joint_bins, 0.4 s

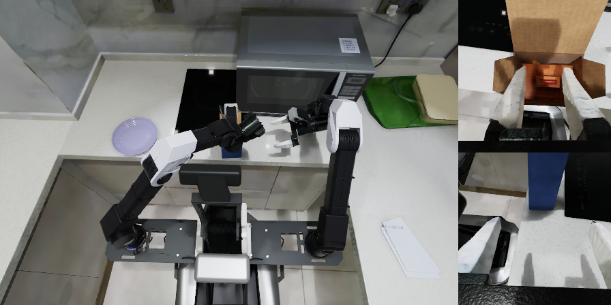R joints -1 137 -95 62 69 -104, 370 -175 127, -6 94 -35, 100 7 0, 97. L joints -57 132 -114 47 35 -54, 353 -11 158, 69 6 -72, 7 -100 -1, 39. Camera -147 -36 888, 49 3 -87, 4 -100 -2

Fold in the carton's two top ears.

128 128 128 128 128 128 247 122 129 92 166 130 122 98
